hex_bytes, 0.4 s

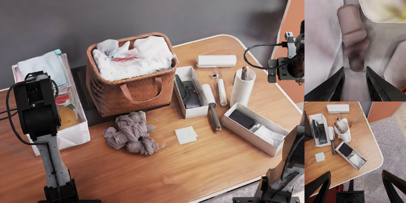R 402 794 817, -1 88 47, 100 1 1, 98. L -380 1064 811, -18 98 -7, 89 19 41, 43. Camera 1116, 0 74 67, 100 0 0

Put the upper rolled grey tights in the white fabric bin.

80080080080080080000081676E53B8138007F8898
